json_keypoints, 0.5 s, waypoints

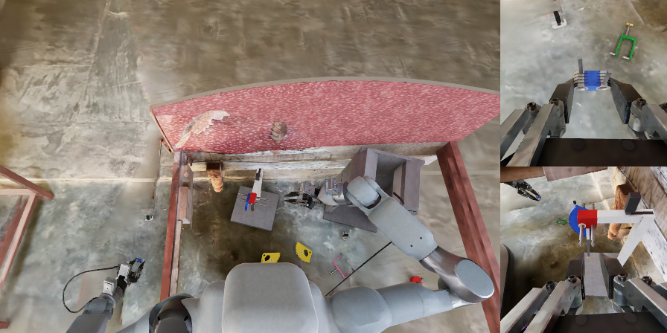R 395 -117 466, 14 75 -65, 98 -18 0, 18. L 207 541 122, 68 -18 -71, -25 -97 0, 40. Camera 53 30 1549, 40 -1 -91, -1 -100 0
{"right": {"points": [378.8, -206.6, 543.5, 376.2, -113.3, 465.7, 414.1, -120.2, 465.7]}, "left": {"points": [124.9, 562.3, 207.8, 199.0, 512.0, 122.5, 214.2, 569.9, 122.5]}}

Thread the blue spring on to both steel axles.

{"right": {"points": [378.7, -206.3, 543.4, 375.8, -113.0, 465.5, 414.2, -120.0, 465.5]}, "left": {"points": [153.4, 529.1, 323.8, 226.8, 484.6, 239.4, 235.0, 502.8, 239.3]}}
